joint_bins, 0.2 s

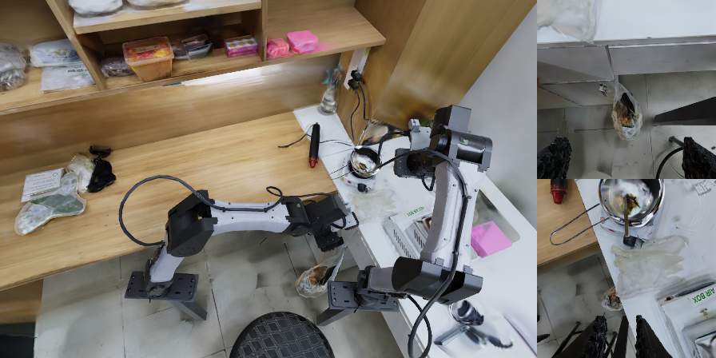R joints -14 77 99 -85 -7 -11, 271 -355 322, 46 1 -89, -2 -100 -3, 20. L joints -73 118 94 -27 -1 0, 158 -211 125, 18 -59 -79, -96 -29 0, 70. Camera -176 -2 917, 55 0 -84, 4 -100 3

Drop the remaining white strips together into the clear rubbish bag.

done
